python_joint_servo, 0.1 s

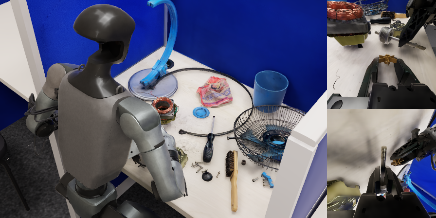R joints -9 -36 38 -36 -74 -27 53, 135 -4 29, 23 58 -78, 14 77 62, 8. L joints 17 19 0 -17 4 -5 -61, 152 55 18, 37 -85 -39, -92 -40 -1, 32. Camera -477 -667 992, 54 50 -67, 68 -73 0
right.servo_j([-0.149, -0.627, 0.661, -0.637, -1.295, -0.466, 0.929])
right.gripper.move(0.008)
left.servo_j([0.303, 0.323, -0.008, -0.290, 0.078, -0.094, -1.064])
left.gripper.move(0.032)

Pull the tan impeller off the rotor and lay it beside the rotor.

right.servo_j([-0.125, -0.616, 0.673, -0.612, -1.323, -0.463, 0.885])
right.gripper.move(0.000)
left.servo_j([0.303, 0.319, -0.009, -0.265, 0.082, -0.114, -1.057])
left.gripper.move(0.000)
